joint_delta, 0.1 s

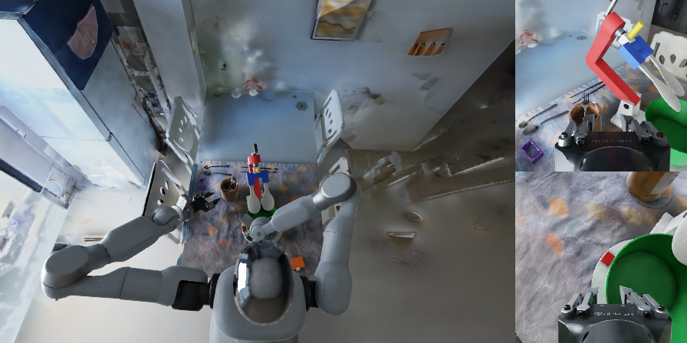R joints 38 81 -96 121 141 -18 51, 313 38 111, 25 14 -96, 77 -63 11, 35. L joints 66 23 -1 -130 -90 2 4, 434 211 272, 63 -52 -58, -64 -77 1, 41. Camera -87 26 1425, 50 -1 -87, 3 -100 2

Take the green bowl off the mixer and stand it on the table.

R460492506490478492515491 L500500500500500500500501
